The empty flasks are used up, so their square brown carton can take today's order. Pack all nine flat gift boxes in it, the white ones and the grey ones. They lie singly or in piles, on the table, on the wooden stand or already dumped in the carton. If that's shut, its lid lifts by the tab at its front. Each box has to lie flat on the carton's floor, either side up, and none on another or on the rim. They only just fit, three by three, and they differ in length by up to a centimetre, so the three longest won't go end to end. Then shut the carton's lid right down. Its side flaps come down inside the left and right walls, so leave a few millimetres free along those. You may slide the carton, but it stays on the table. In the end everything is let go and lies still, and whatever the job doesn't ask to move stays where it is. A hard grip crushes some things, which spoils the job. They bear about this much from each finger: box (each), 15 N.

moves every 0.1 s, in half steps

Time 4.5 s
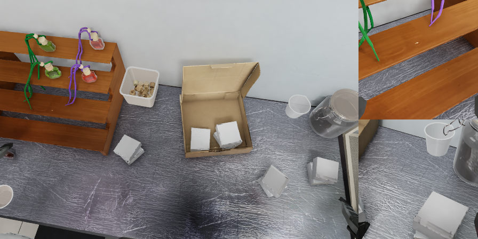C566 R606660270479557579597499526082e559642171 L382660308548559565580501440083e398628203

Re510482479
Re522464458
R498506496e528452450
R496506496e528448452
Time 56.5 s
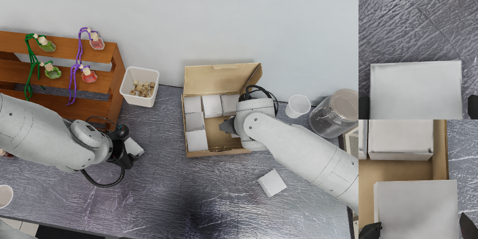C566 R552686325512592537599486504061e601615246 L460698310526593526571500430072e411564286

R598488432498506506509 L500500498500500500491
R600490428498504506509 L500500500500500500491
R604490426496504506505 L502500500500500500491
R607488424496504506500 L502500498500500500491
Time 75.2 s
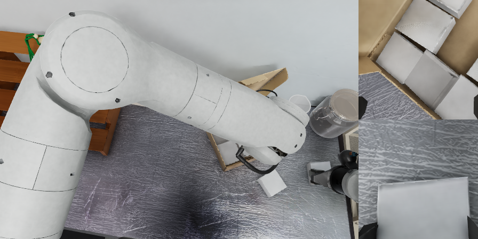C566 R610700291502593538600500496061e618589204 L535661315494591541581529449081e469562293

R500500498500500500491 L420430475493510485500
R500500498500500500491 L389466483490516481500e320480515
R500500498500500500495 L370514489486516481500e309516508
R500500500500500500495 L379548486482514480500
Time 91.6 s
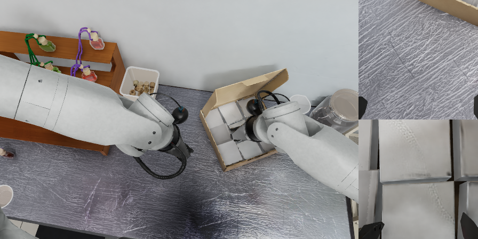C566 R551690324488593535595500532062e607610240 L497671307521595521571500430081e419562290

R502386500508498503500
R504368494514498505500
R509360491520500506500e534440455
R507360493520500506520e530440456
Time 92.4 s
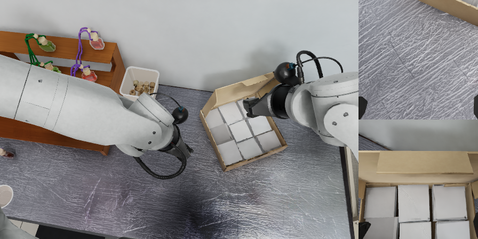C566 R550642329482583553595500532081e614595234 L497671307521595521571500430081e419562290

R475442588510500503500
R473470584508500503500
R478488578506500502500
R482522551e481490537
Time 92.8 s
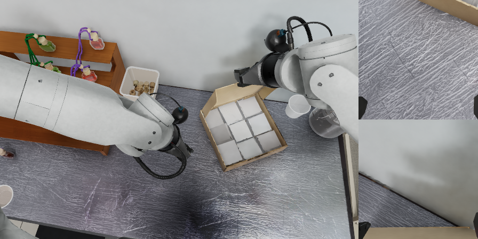C566 R545637343480580557595500532081e609596246 L497671307521595521571500430081e419562290

R492544529e490490519
R507548493
R511542467494500498500
R519540437490500497500
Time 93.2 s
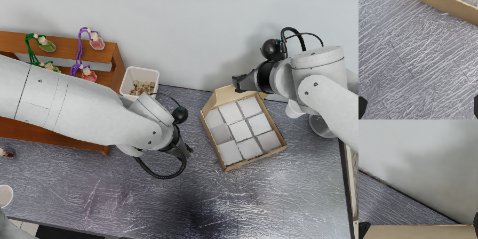C566 R546645342481581556595500532081e610595244 L497671307521595521571500430081e419562290

R522536424488500497500
R527538418488500497500e524484446
R525542420488498495500e522484448
R524546426488498495500
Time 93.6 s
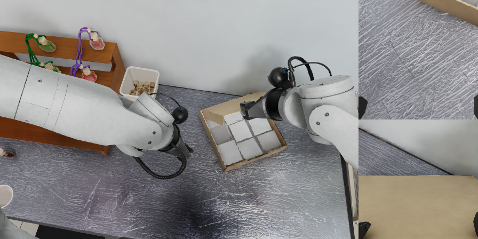C566 R552653327483585550595500532081e614593234 L497671307521595521571500430081e419562290

R520552429488500497500
R517564433488500497500
R517570437488500497500
R515570445488500497500
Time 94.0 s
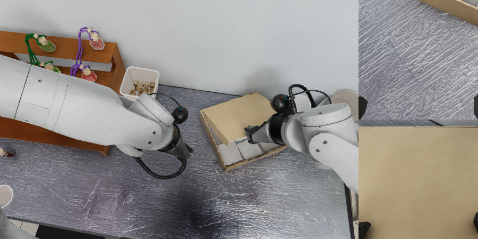C566 R556665315486589544595499532081e616593227 L497671307521595521571500430081e419562290

R512566453488500497500
R507560462490498499500
R506556470490498499500
R508556477490502497500
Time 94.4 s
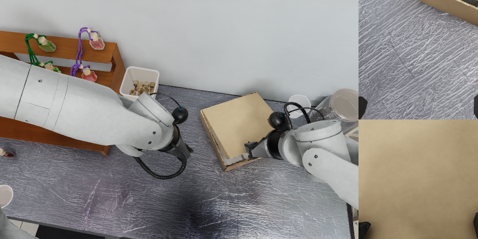C566 R558676308487592538595500532081e616595225 L497671307521595521571500430081e419562290

R506556480492502497500
R505552482494500500500
R503546484494500500500
R501526490
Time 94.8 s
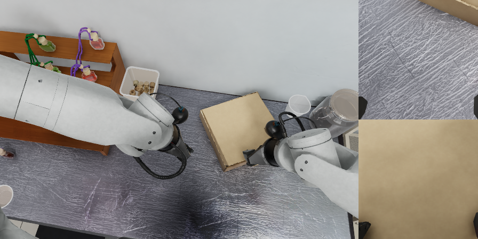C566 R559685305488593535595500532081e616597226 L497671307521595521571500430081e419562290

R500510496
hold
hold
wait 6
R500504500
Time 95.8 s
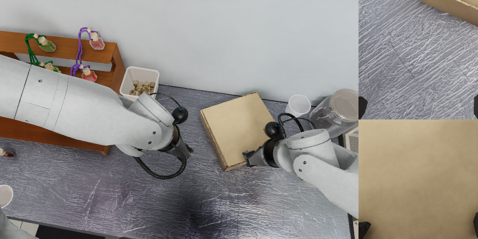C566 R559686305488593534595500532081e616598226 L497671307521595521571500430081e419562290

R500506500
R500508498
R500510498
R500508498
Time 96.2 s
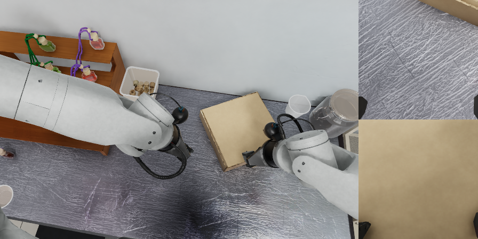C566 R559687305488593534595500532081e616598226 L497671307521595521571500430081e419562290

R500508498
R498508498
R498508498
R500508498
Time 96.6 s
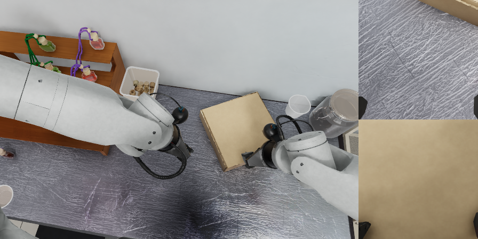C566 R559688305488593534595500532081e615598226 L497671307521595521571500430081e419562290

R500508498
R500508498e499492510
R500508498e499492510
R502506502
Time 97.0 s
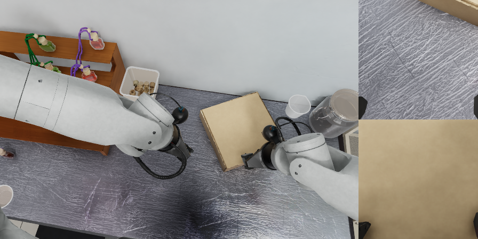C566 R559690304488593534595500532081e615598227 L497671307521595521571500430081e419562290

R500506502498500500500
R500504500
R500500500
hold
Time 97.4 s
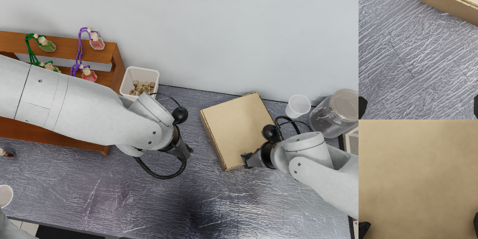C566 R559690305488594533595500532081e615598228 L497671307521595521571500430081e419562290

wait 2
R500502500
R500506500
R500508500
R500500500
R500500500
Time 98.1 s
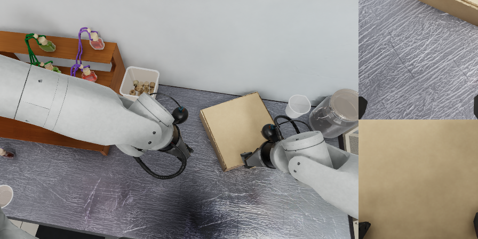C566 R559690305488594533595500532081e615598228 L497671307521595521571500430081e419562290

hold
hold
R502482494
R503462490
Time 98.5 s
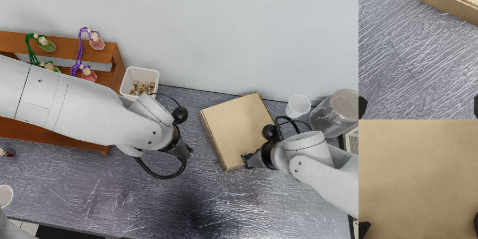C566 R559690304488594532595501532081e615597228 L497671307521595521571500430081e419562290

R510436475508500501500
R518424457514500503500
R519434441518500505500
R519444439520500506500
